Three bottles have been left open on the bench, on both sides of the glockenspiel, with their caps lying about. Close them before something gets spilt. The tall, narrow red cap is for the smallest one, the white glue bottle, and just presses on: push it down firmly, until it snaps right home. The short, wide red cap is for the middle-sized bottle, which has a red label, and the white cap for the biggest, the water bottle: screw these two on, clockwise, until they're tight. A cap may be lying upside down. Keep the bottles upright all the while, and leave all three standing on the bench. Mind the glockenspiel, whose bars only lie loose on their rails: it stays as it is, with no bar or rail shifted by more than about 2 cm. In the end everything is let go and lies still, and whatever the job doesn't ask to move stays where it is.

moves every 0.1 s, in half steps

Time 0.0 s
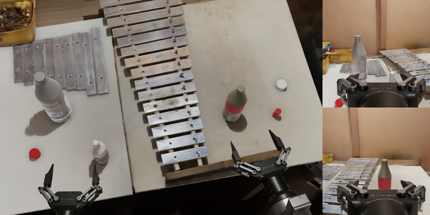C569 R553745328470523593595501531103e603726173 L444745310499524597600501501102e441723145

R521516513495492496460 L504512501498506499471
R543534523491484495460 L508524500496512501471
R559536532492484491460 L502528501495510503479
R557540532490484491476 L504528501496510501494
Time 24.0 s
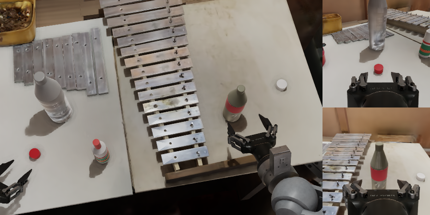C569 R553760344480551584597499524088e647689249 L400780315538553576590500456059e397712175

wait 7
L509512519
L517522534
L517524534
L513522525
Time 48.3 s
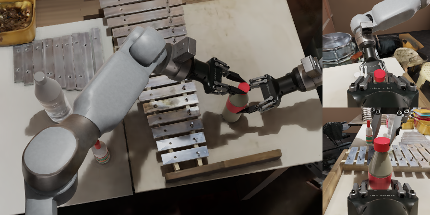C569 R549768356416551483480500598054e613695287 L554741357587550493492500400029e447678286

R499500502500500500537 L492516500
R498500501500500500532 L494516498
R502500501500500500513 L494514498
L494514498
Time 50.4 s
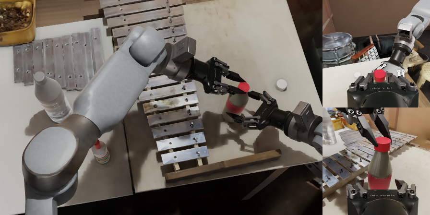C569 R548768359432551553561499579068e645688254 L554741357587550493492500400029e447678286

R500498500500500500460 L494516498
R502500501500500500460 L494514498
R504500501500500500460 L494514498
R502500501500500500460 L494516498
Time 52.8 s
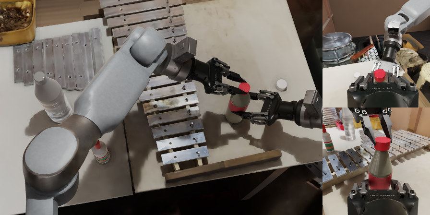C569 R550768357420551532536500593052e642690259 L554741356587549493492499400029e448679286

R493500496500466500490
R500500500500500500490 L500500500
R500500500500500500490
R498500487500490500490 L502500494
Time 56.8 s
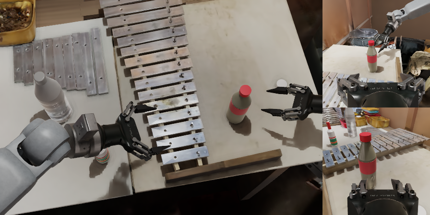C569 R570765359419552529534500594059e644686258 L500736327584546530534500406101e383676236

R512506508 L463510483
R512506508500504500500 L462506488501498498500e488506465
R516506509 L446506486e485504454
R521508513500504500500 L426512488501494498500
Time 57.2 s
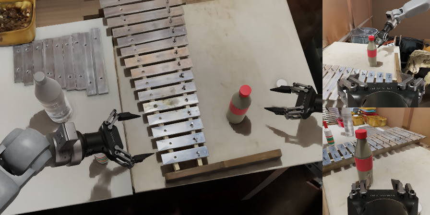C569 R573766361420552531536500593059e644687258 L490738324584545531535500406101e380676229

R514504508 L457504497
R512504508500504500500 L455508497
R514506508 L443506495501498498500
R519510512500504500500e497514497 L421514499500494500500
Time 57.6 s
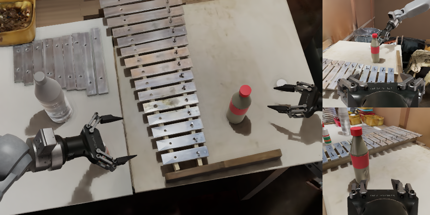C569 R575767362421552532538500593059e643687259 L481739323584544532536500407101e378674223

R512506508e497512495 L452510500
R513506506500504500500 L454508499500496500500
R518506510 L443508495
R521508513500504500500 L421514499501494498500
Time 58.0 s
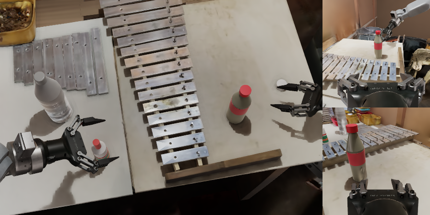C569 R578769364421552534539500592059e642689259 L470740322583544534538500407101e377673218

R514506508 L451510502
R512504508500504500500 L452514500
R516506511 L442510497500498500500
R519508512500506500500 L420514501500494500500e497506476
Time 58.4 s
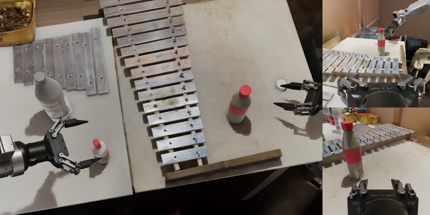C569 R582770366423552536542500591059e642690259 L457742322583543536540500408101e376672215

R514504508 L450510500e499508483
R515504507 L453508505500496500500
R518508510500504500500 L440504505501496498500
R521508513 L420510507501494498500
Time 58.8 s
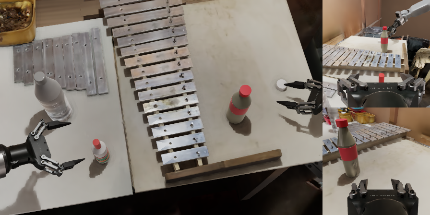C569 R585772367424552538544500590059e641690260 L446744322583542538542500409101e376673213

R512504508 L448508507
R514504508500504500500 L450508512502494501500
R516504511 L442506514
R519506514500504500500 L425512519501494498500
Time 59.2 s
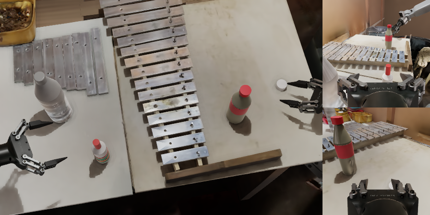C569 R587773369424553539546500589059e640691261 L435745324582541540544500410101e376673213

R512504510 L454506515
R514502510500504500500 L456508522
R516504511 L448506533501496498500
R519506512500504500500 L430506544502492499500
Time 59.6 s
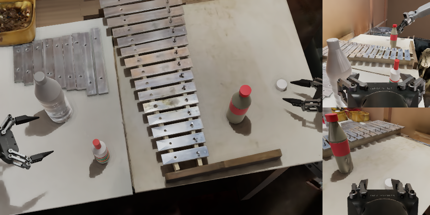C569 R590774371425553540548501588059e639692262 L425747328582540542546499411101e377676218

R521506515500506500500 L437506550502492501500
R521506515 L448504562502492499500e519536548
R519506512500504500500 L458500563502494499500e522536551
R514502510 L467506540
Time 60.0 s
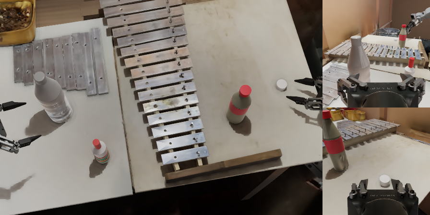C569 R593776373426553542550501587059e638693263 L417748338581538545549500413101e380682226

R510502507502504501500 L471504533500494500500
R508502507 L476500532
R509504505 L482498532
R509504505 L483498528501496498500
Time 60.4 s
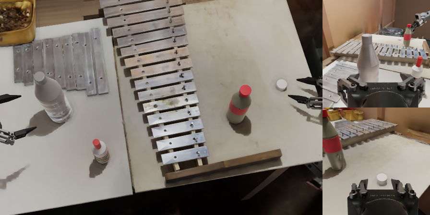C569 R596777374427553544551500586059e637694264 L413748345580538547551500414101e383684233

R507500504500502500500 L484500525
R507498504 L486500519
R505500504 L488498517
R507500504 L489498516
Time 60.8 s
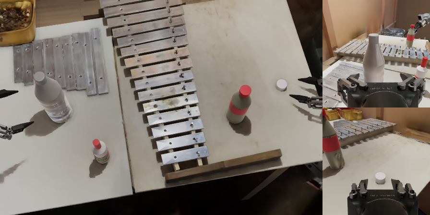C569 R597777375428553544552500585059e637694264 L410749348579538547551499414101e386685237

R505500506 L491498516502498501500
R503498503500502500500 L491498516
R503498503 L495498509
L498498506
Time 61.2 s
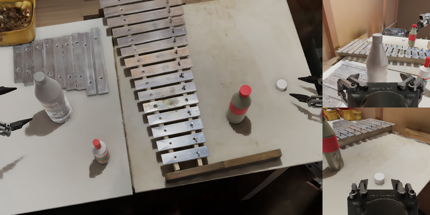C569 R597777375428553544553500585059e636694265 L409749350579538548552500415101e387686240

hold
hold
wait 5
R488514507
R475526513
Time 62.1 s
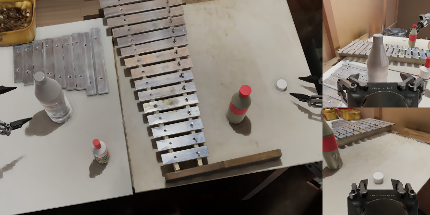C569 R597777376428553545553500585059e636695265 L409748350579538548552500415101e387686240

R468528516
R475524513
R489514509
R491510508
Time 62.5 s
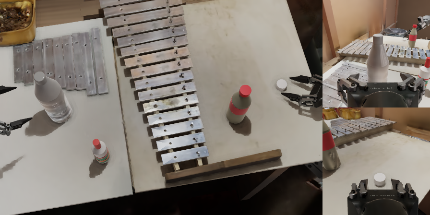C569 R592782379428553545553501585059e631698268 L409748350579538548552500415101e387686240

R489508509
R485510508
R485510508
R488510507
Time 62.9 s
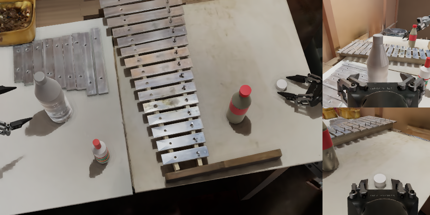C569 R590784380428553545553501585059e629699270 L409748350579538548552500415101e387686240

R487508509
R492506506
R494504505501500498460
R498502501501500498460
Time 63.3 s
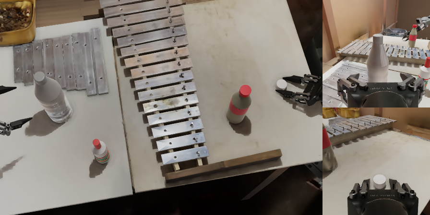C569 R588785381428553545553500585040e628700271 L409748350579538548552500415101e387686240

R498500499500500500460
R500500500500500500470
R500500500500500500470
R500500500500500500470
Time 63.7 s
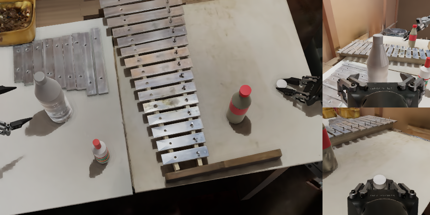C569 R588785381428553545553500585031e629699270 L409748350579538548552500415101e387686240

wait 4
R490456499
R480412496500498500490
R454394493502494501490
R430398491504494501490
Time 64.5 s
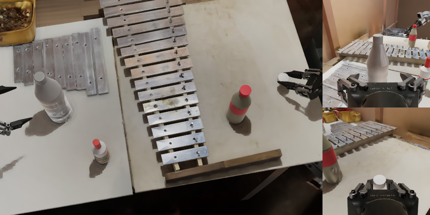C569 R586773380429554545553501584031e636693266 L409748350579538548552500415101e387686240

R415406485503492503490
R417408485501492502490
R422408487502494501490
R420404488504492501490
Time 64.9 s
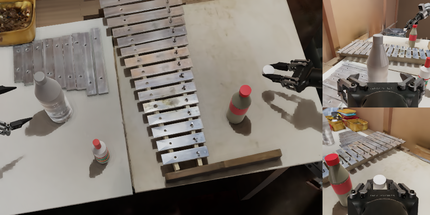C569 R570755378427554542550501586031e641686262 L409748350579538548552500415101e387686240

R417406485501492502490e506492493
R418410488501494502490e502498499
R412416486504494501490
R407426483502494501490
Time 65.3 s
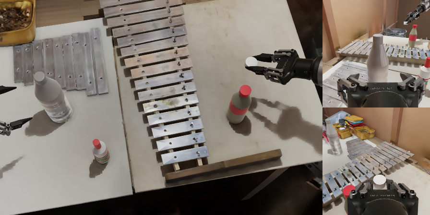C569 R553737375425554539547501588031e642685263 L409748350579538548552500415101e387686240

R413436484504494501490
R422450487504494501490
R431460488501494502490
R454472493
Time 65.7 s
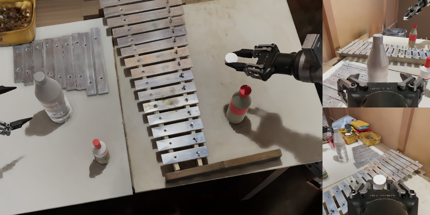C569 R540729372424553537544500590031e640684265 L409748350579538548552500415101e387686240

R454478493
R442480491500498500490
R421472485500494500490
R448478491
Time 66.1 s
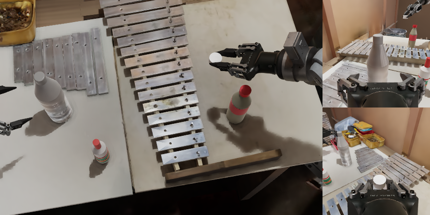C569 R528725370423553535542501591031e637686270 L409748350579538548552500415101e387686240

R450484491501496502490
R442490493
R421486485502494501490
R449488489
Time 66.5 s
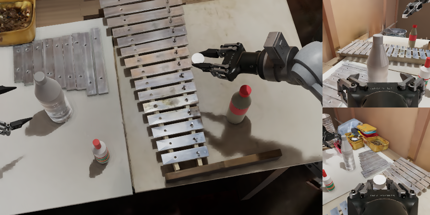C569 R516723368422552534540500592031e633687274 L409748350579538548552500415101e387686240

R450492491
R440498492500498500490e479492527
R418494482499494502490e471490535
R453496490
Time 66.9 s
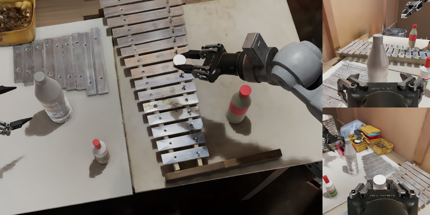C569 R506723367422552533539500592031e629687278 L409748350579538548552500415101e387686240

R453498490500496500490
R440500490
R422498483501494502490
R450496487e480484523
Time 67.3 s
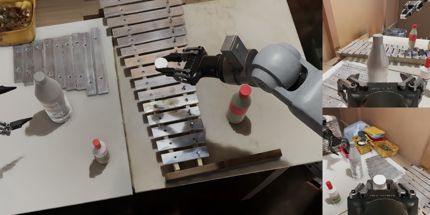C569 R493722364420552531536501593031e622688283 L409748350579538548552500415101e387686240

R452498492e480478525
R443500495501498498490
R424500483
R451498489
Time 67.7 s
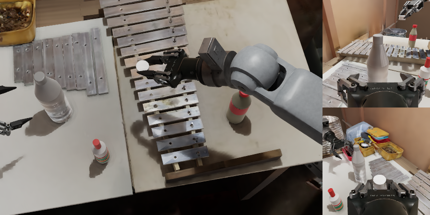C569 R482722362420552530535500594031e616687289 L409748350579538548552500415101e387686240

R454498493500496500490e474482524
R442500493e464478531
R425498486502496499490
R451498489
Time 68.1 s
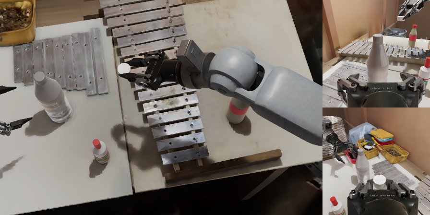C569 R471722360419552528533500594031e609684294 L409748350579538548552500415101e387686240

R452498492500496500490
R441500495e459480525
R423498485499494502490e447478530
R455498491
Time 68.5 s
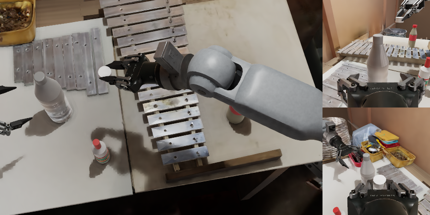C569 R459722358418552526530500595031e601682298 L409748350579538548552500415101e387686240

R456500495
R440500492500496500490
R426496482500492500490e444476525
R454496493e465468519
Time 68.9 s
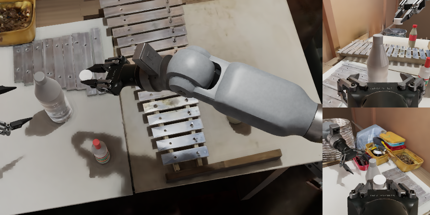C569 R448722356418552523527501596031e593681301 L409748350579538548552500415101e387686240

R467498498502496499490
R465500498
R462498493502494501490
R470496495502494501490e474476511
